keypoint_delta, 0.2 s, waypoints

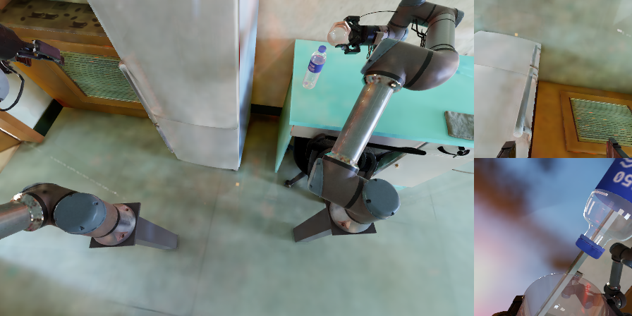R 407 590 844, -97 -14 -19, 8 54 -84, 76. L -542 435 514, -2 87 49, -100 -1 -2, 87. Camera 866, -1 90 44, 100 1 0

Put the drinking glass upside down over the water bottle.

R483515495509508479499448537 L500500500496500500505500500
